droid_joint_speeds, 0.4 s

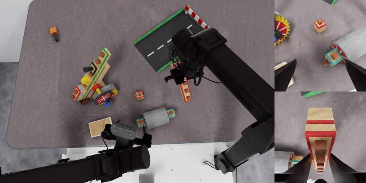R joints 26 107 96 -79 1 7, 313 -157 130, -2 -2 -100, 33 -95 2, 31. L joints -82 76 41 -31 -41 -56, 151 52 88, 68 -21 -70, -29 -96 1, 91. Camera 76 32 765, 30 -1 -95, -5 -100 0

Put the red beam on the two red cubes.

[-0.02, 0.02, -0.02, 0.12, -0.41, 1.12, 1.00, 0.00, -0.01, -0.01, 0.00, 0.00, 0.01, 0.00]
